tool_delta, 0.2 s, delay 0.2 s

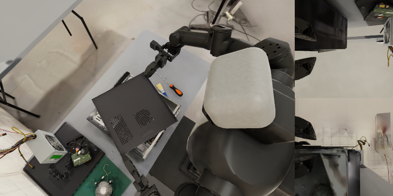R -13 814 447, -68 0 -73, 0 100 0, 35. L -111 812 9, -59 0 81, 0 -100 0, 37. Camera 985, 0 93 35, 100 0 0

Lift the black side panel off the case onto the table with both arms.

R500500509500500500495 L498501509500500499463
